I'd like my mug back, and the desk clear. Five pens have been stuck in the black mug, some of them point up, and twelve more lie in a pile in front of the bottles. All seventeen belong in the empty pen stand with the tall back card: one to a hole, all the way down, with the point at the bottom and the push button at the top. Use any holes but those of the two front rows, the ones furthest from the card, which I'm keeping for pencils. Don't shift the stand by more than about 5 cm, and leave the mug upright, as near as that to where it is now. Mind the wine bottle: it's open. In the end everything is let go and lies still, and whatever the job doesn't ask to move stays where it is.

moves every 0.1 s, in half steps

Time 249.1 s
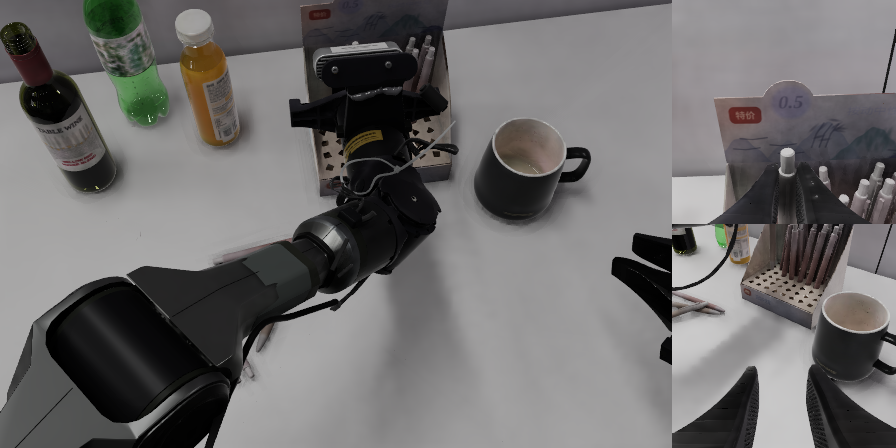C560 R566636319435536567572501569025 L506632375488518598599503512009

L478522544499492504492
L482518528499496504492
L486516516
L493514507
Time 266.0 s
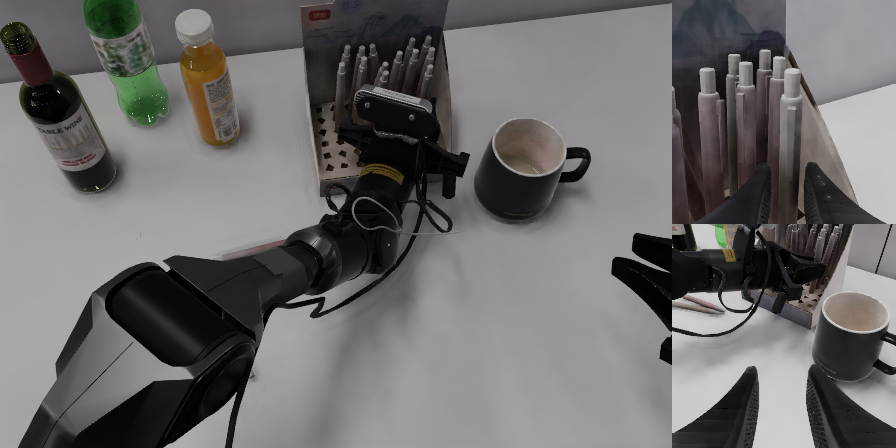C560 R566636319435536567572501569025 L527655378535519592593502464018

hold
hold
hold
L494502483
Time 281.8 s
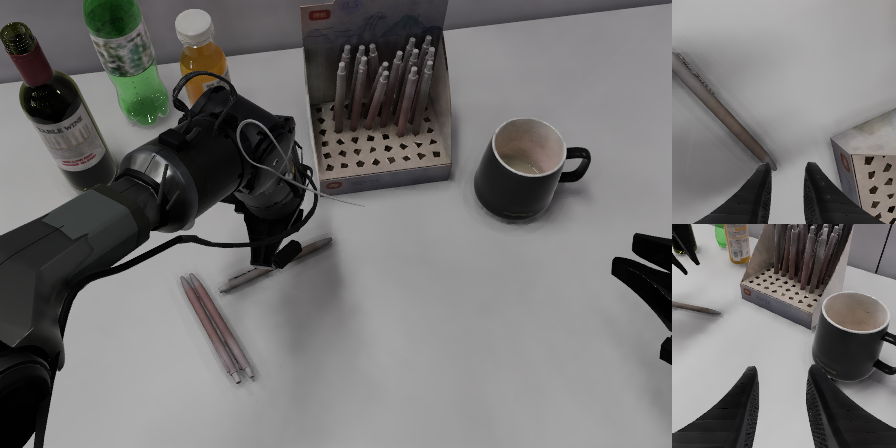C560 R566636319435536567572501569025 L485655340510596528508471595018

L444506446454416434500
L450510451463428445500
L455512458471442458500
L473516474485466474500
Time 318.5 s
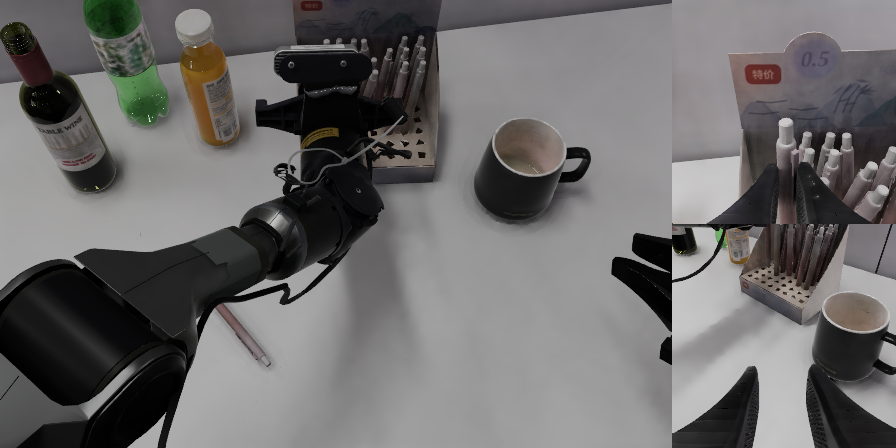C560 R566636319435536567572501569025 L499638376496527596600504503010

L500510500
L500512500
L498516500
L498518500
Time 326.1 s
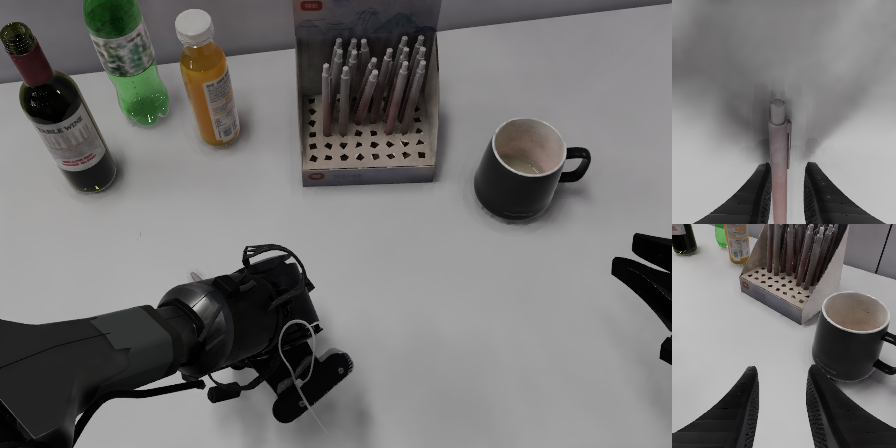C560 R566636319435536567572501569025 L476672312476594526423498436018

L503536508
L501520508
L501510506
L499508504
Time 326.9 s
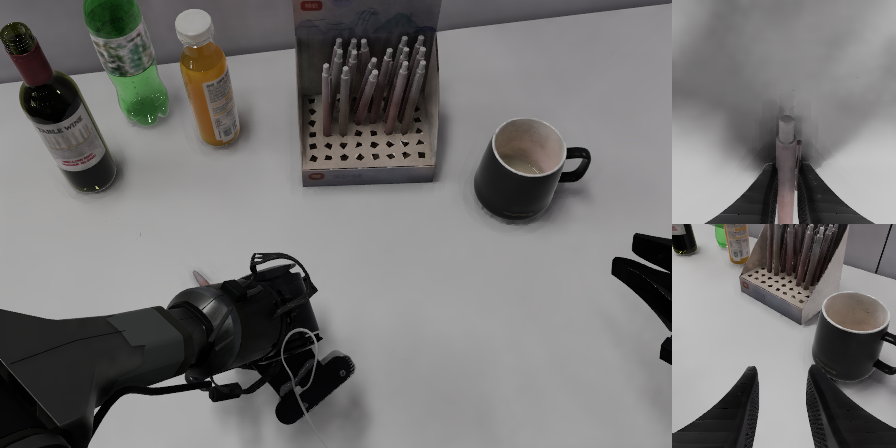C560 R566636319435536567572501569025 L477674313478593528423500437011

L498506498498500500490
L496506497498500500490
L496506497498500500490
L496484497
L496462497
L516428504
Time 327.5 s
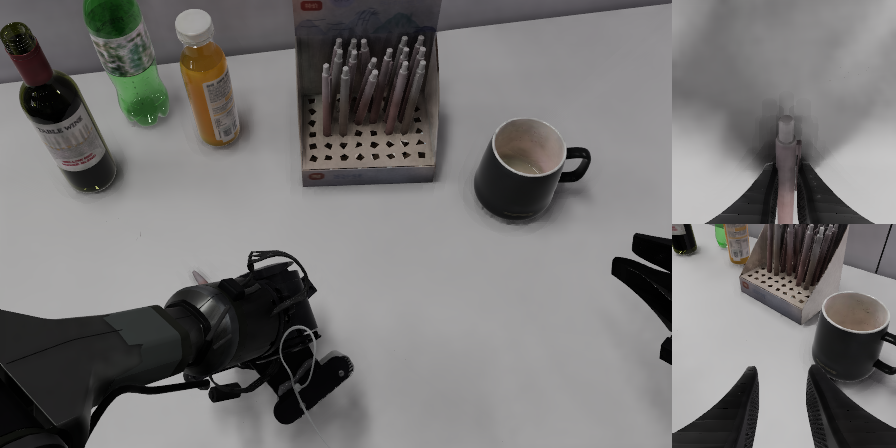C560 R566636319435536567572501569025 L477674313477594527422499437011

L537398513502498500490
L569380529
L592378534503502496490
L570412521
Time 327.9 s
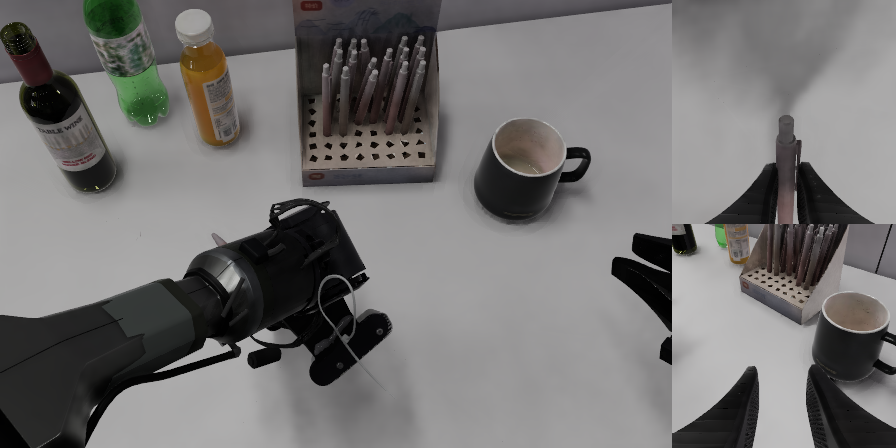C560 R566636319435536567572501569025 L486659318477593528423500436011

L538450505
L513478496
L506484497
L510482497
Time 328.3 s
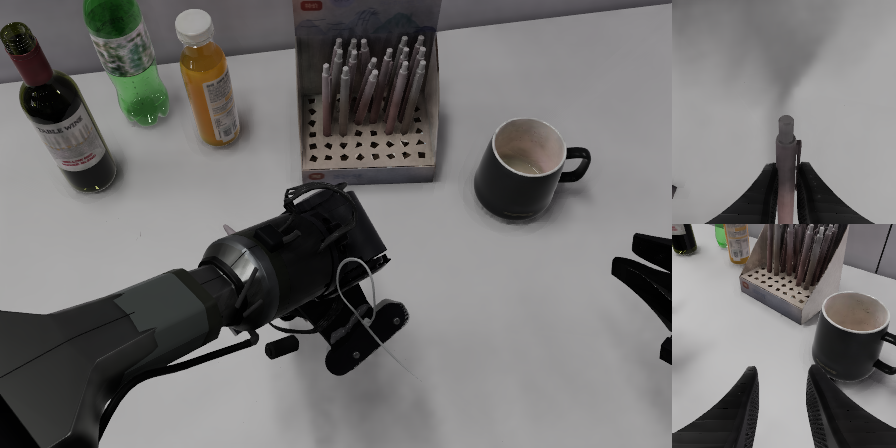C560 R566636319435536567572501569025 L488657318477594526423499436011

L510480499
L508482499
L506486501
L504488501
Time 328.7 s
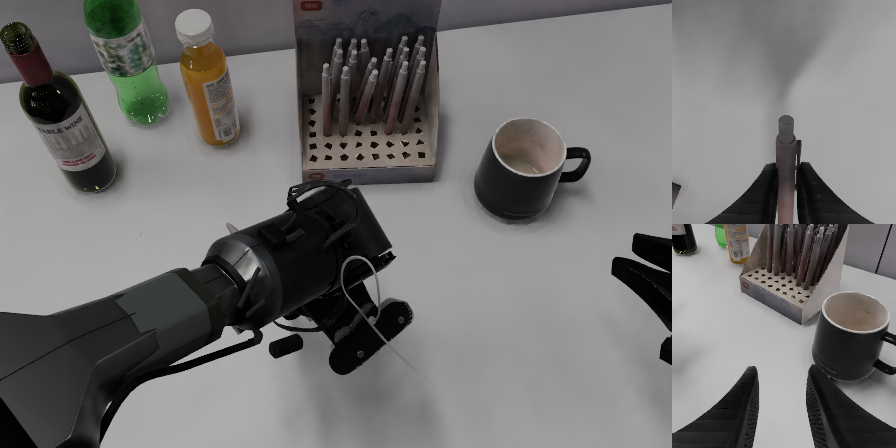C560 R566636319435536567572501569025 L489656318477594526423499437011

L502490500
L502494500
hold
hold
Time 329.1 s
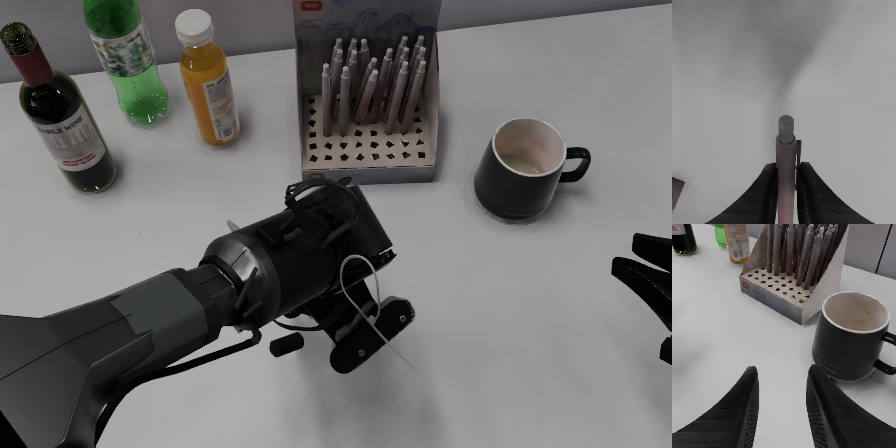C560 R566636319435536567572501569025 L489655318477594527423499437011

hold
L503494510502486482490
L505488521505474464490
L507480537506456438490
L507476551508442422490
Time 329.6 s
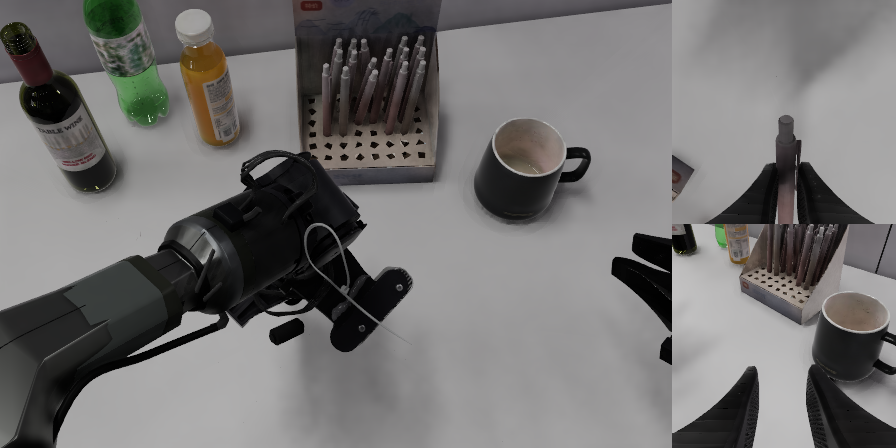C560 R566636319435536567572501569025 L491651321494596526434516426011

L507474557509432416490
L510472560509428414490
L510468562511426417490
L510466564511424417490
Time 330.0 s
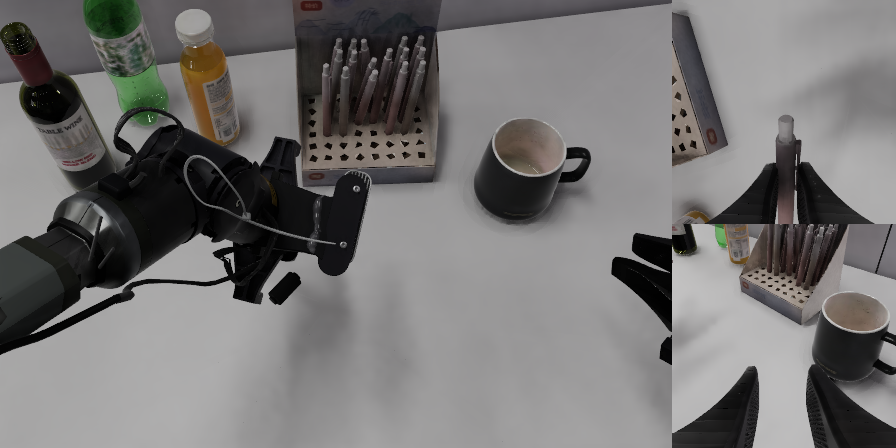C560 R566636319435536567572501569025 L492646330525590535481541411011

L507462568513420417490
L505460571513418419490
L502458575514416421490
L500456579514416421490
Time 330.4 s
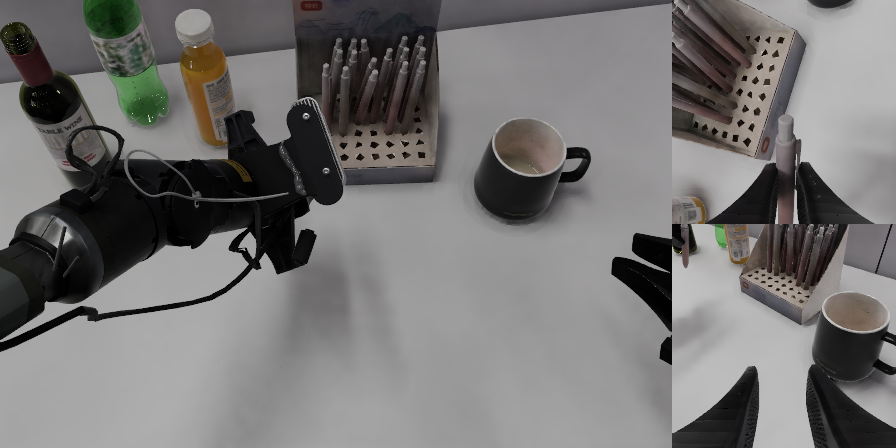C560 R566636319435536567572501569025 L494640341541572556538543418011

L495458582516414423490
L493464586516412425490
L493482586513410429490
L491496588513408433490
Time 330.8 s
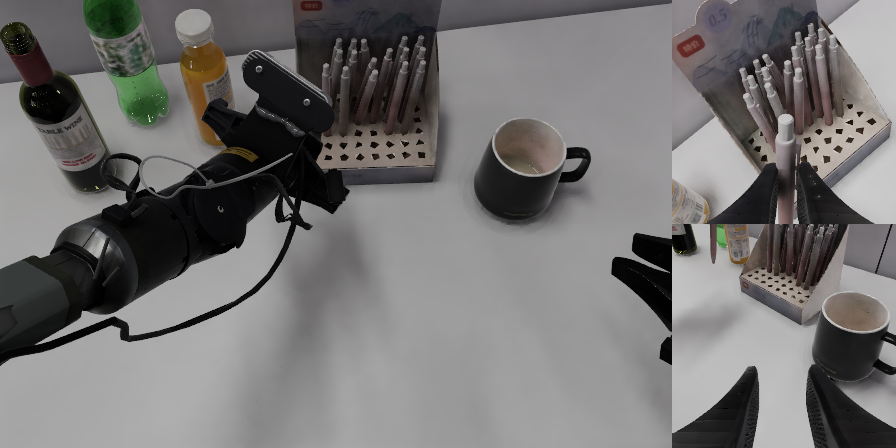C560 R566636319435536567572501569025 L496634354532550580584523451011

L488506591512412441490
L486512593513418447490
L485522585508446467490
L484526575504470484490
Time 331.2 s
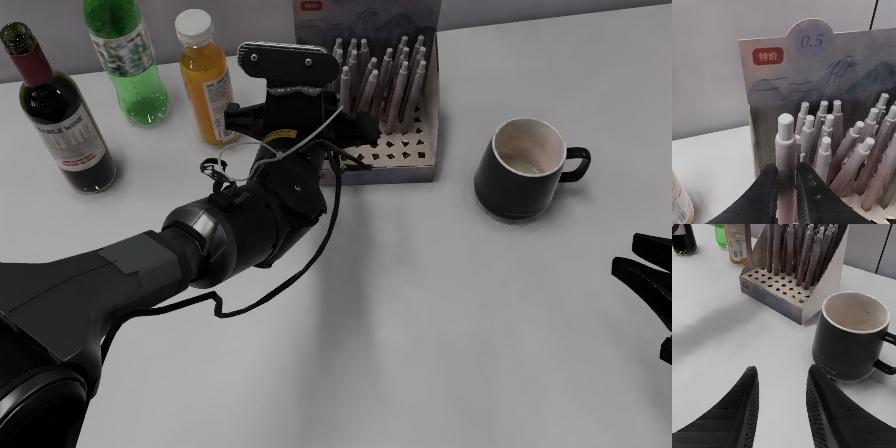C560 R566636319435536567572502569025 L496636369511540591599501488011

L487524557503488496490
L486520545502492500490
L486516526
L488512515
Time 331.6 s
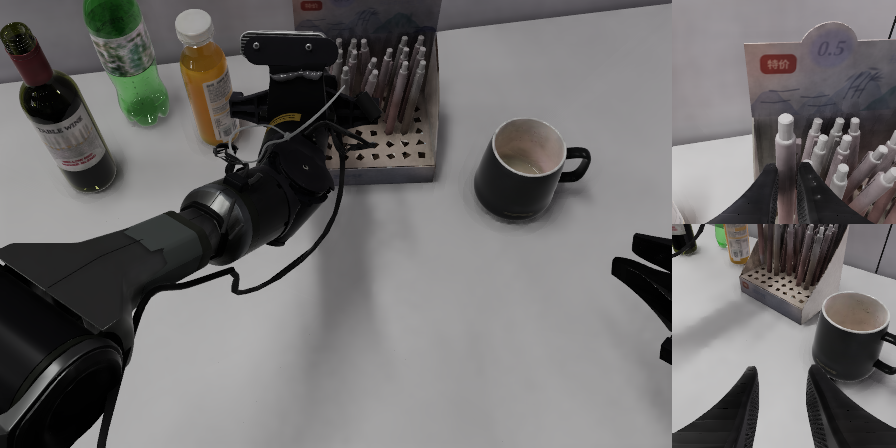C560 R566636319435536567572502569025 L495638375508539592600500492011

L489510509
L491508507
L491510507
L491508505
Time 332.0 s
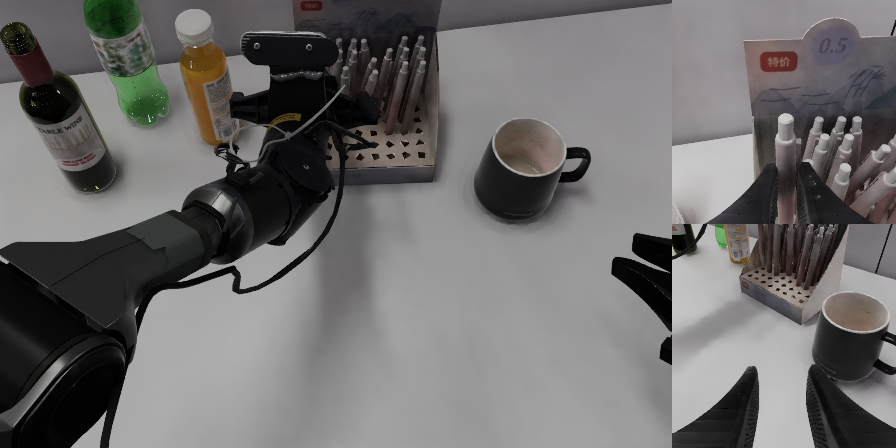C560 R566636319435536567572502569025 L495639375508539592600500492011

L491504505
L494500503
L496498501
hold
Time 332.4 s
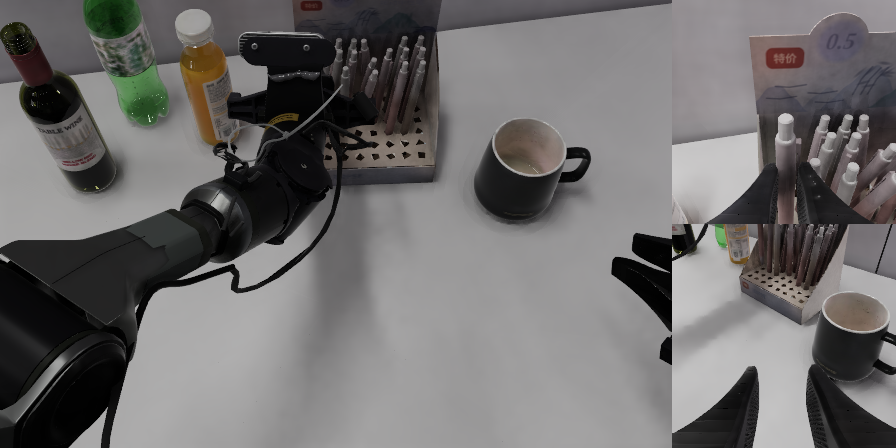C560 R566636319435536567572502569025 L494639375507539592600500492011

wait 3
L500502500
L498506500
L498510500
L500512500
L500516500
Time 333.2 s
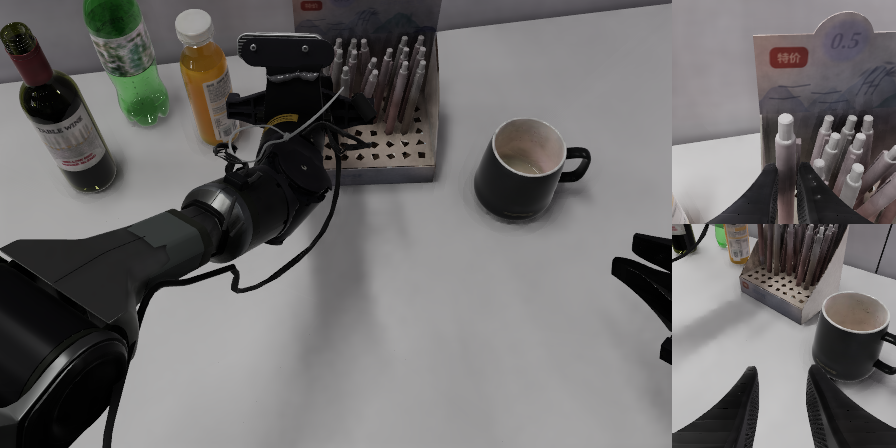C560 R566636319435536567572502569025 L494640376506539592600500493011

L500518498
L498518498
L498518498
L498520498
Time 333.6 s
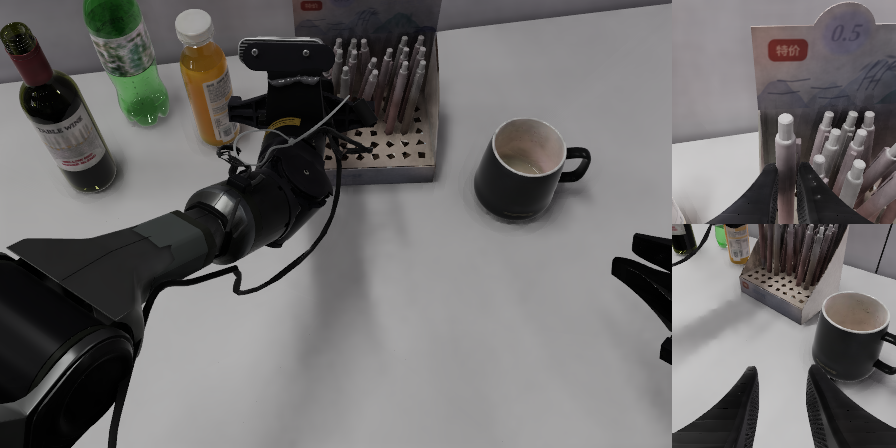C560 R566636319435536567572502569025 L494641376507538592600500493011

L499522496
L497520496
L497516496
L497512496
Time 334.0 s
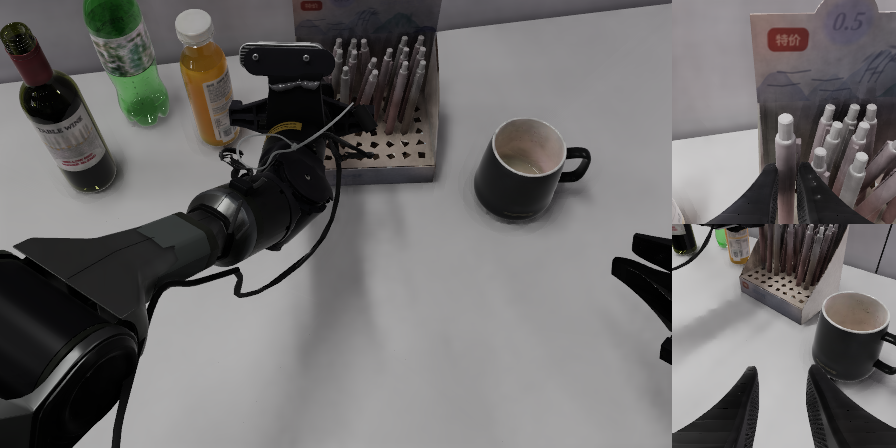C560 R566636319435536567572502569025 L494642376507538592600500493011

L499510496
L499510496
L499508496
L498506498
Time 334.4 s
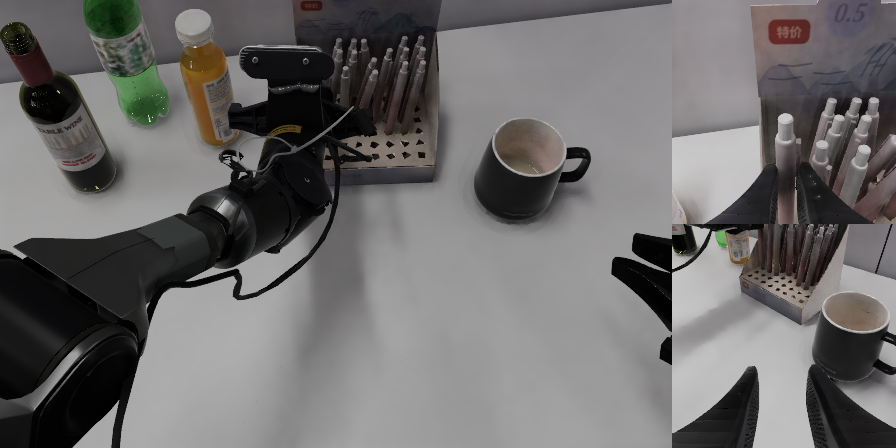C560 R566636319435536567572502569025 L494643376506539592600500493011

hold
hold
hold
L500508500
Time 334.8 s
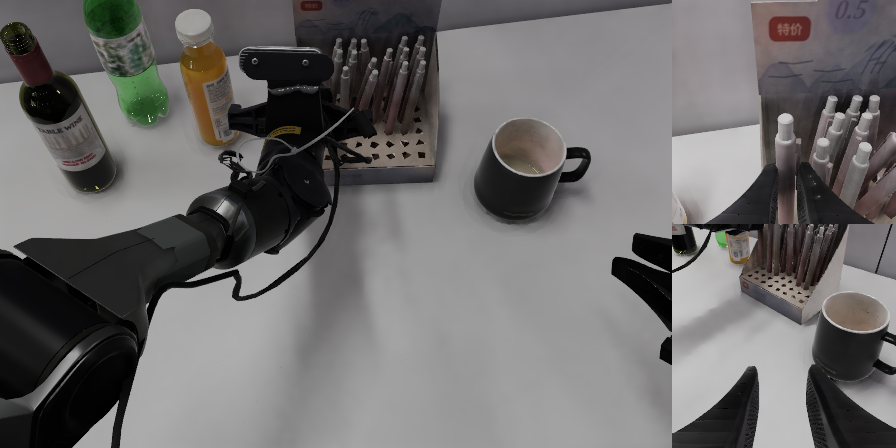C560 R566636319435536567572502569025 L494644376507539592600501493011

L500516500
L500522500
L500524500
L500522500
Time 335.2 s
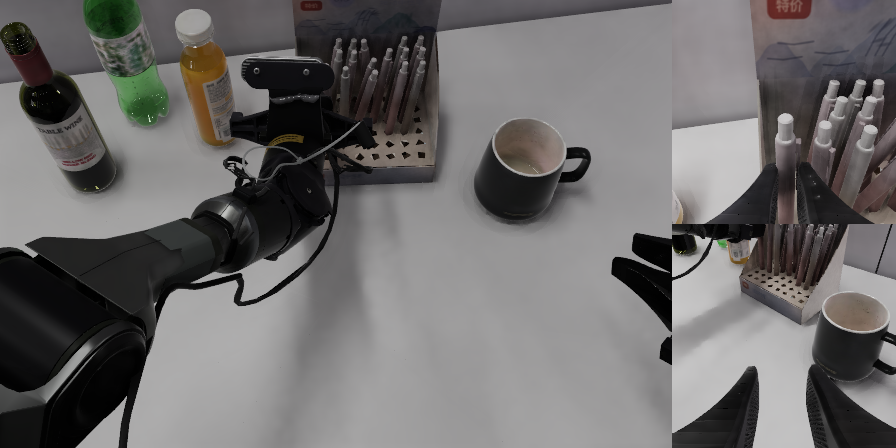C560 R566636319435536567572502569025 L494647375507539592600501493011

L500522500
L498514500500500500514
L498508500500500500507
hold
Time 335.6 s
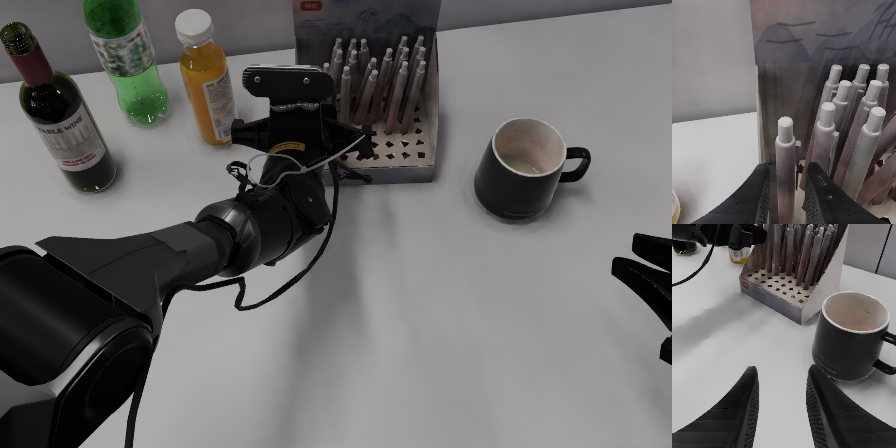C560 R566636319435536567572502569025 L494649375507539592600501493018

hold
hold
hold
hold
L498498482
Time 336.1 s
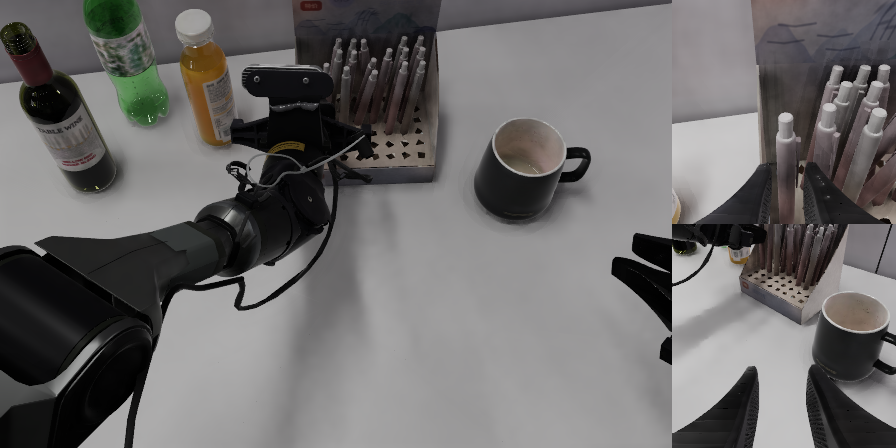C560 R566636319435536567572502569025 L494650375506539592600501493017

L497496463
L484482419505516507508
L477460386512532514508
L460446362517552512517
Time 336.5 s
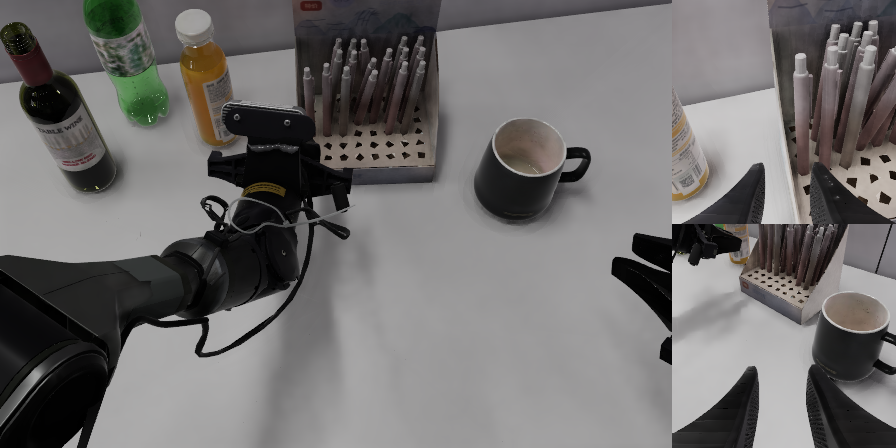C560 R566636319435536567572502569025 L489649361513540591598507483027

L446442356517562506513
L432442354513562496519
L430444354508560489513
L441448361502552486507
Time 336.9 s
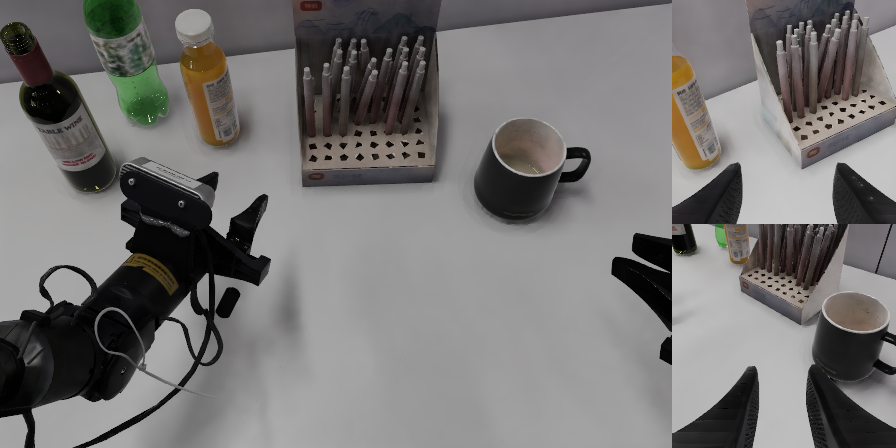C560 R566636319435536567572502569025 L475641337542535583588507453049

L450454372498546488500
L461464396497534492500
L469472415497526496500
L479480441498516500500
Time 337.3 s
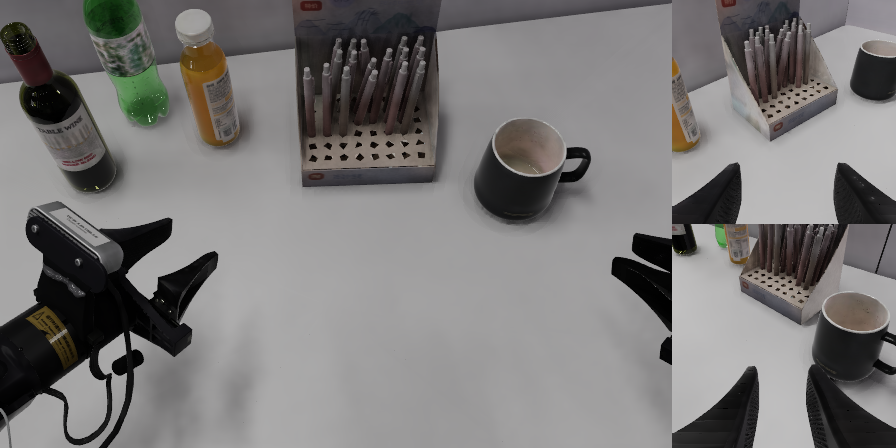C560 R566636319435536567572502569025 L468635320558535574578502437049

L487486460498510500500
L495490479
L497492492
L498492498
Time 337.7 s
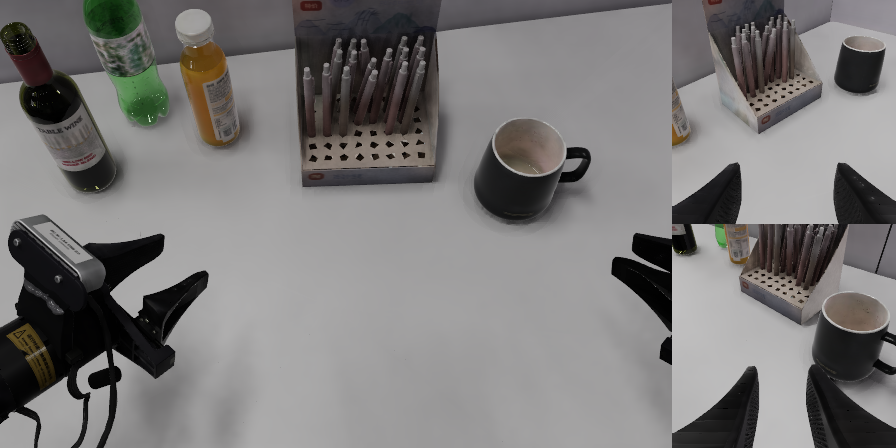C560 R566636319435536567572502569025 L467635316561536571575501434049

L498492500
L500492500
L500492500
L500494500
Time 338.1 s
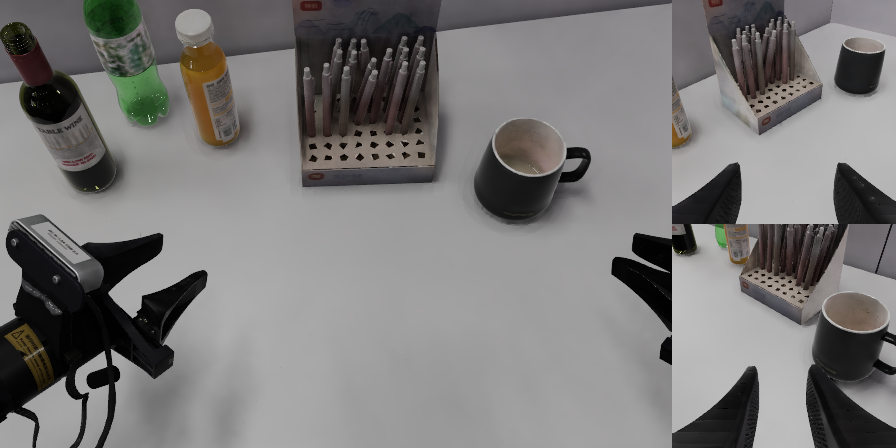C560 R566636319435536567572502569025 L467634316561535571575502434049

L500496500
hold
hold
hold
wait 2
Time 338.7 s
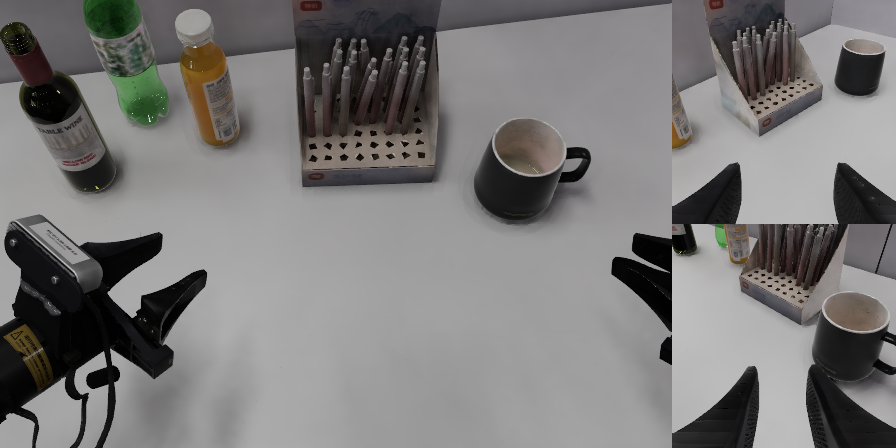C560 R566636319435536567572502569025 L467634316561535571576502435049

hold
hold
hold
hold
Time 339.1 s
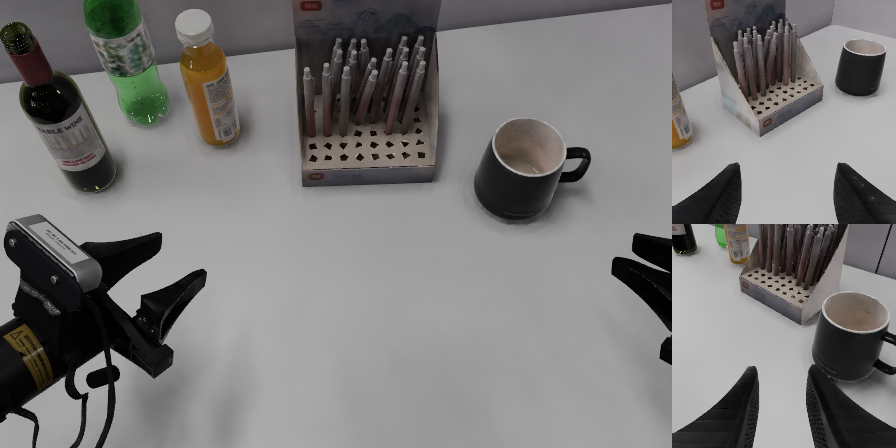C560 R566636319435536567572502569025 L467634316561535571576501435049

hold
hold
hold
hold
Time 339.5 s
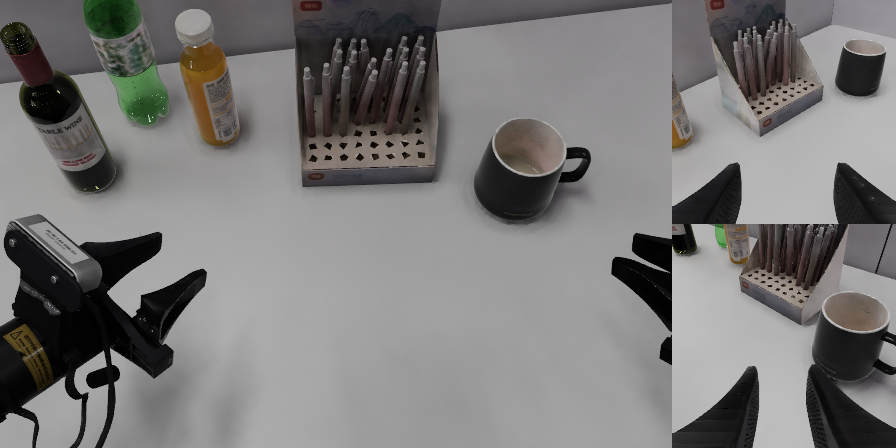C560 R566636319435536567572502569025 L467634316561535571576501435049

done
